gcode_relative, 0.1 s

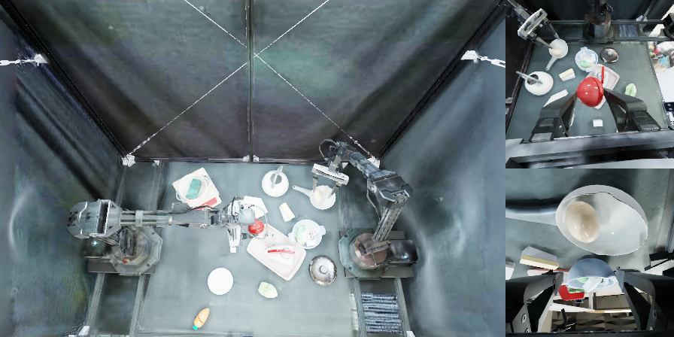R 234 -304 93, -61 25 -75, -40 -92 1, 60. L 47 -19 229, 6 -74 -67, -100 -7 -1, 49. Camera -228 -13 1246, 45 0 -89, 1 -100 0

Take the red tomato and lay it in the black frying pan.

T1 G91 G1 X-1.1 Y4.2 Z0.2 A-0.5 B-0.2 C-0.9 S61.0
T2 G91 G1 X-1.4 Y-0.3 Z1.0 A-0.1 B0.0 C-0.2 S31.2
